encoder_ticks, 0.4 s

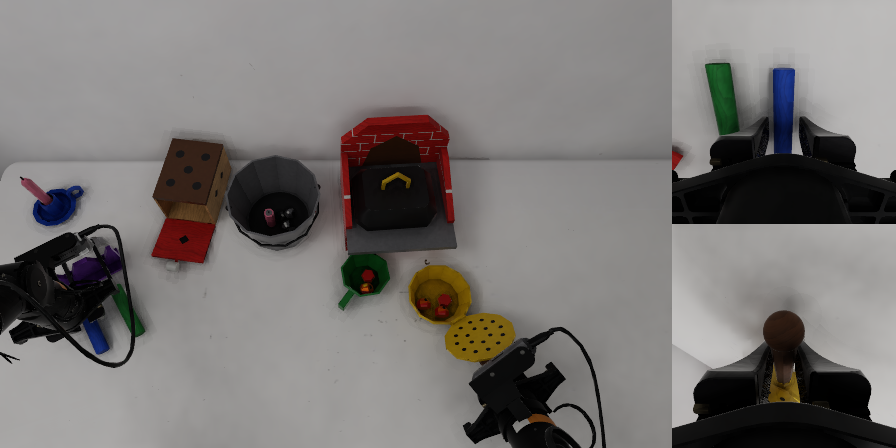R joints 29 93 -12 36 -31 -51, 263 -229 36, 65 2 -76, -50 76 -41, 17. L joints 15 113 -60 1 34 -20, 351 385 26, 12 8 -99, -52 85 0, 31. Camera 143 -3 776, 44 0 -90, 0 -100 0
2375,3108,1915,2456,1699,1472,17,2216,3332,1362,2061,2440,1819,31

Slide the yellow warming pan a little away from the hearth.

2432,3103,1943,2530,1657,1485,0,2216,3332,1362,2061,2440,1819,31
